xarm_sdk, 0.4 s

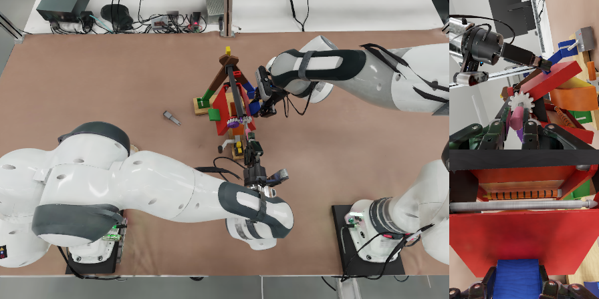R 409 -93 160, -6 49 -87, 98 17 3, 51. L 257 -60 226, 100 7 1, 0 19 -98, 16. Camera -53 19 934, 35 1 -94, 0 -100 -1
right.set_servo_cartesian([408.8, -93.0, 160.5, 178.2, -29.8, 100.9])
right.set_gripper_position(503)
left.set_servo_cartesian([257.2, -60.5, 226.1, -89.5, 10.9, -85.7])
left.set_gripper_position(159)

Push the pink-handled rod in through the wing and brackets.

right.set_servo_cartesian([404.7, -93.2, 160.3, 178.4, -29.6, 101.1])
right.set_gripper_position(108)
left.set_servo_cartesian([260.9, -59.2, 225.6, -89.6, 11.1, -86.1])
left.set_gripper_position(1)
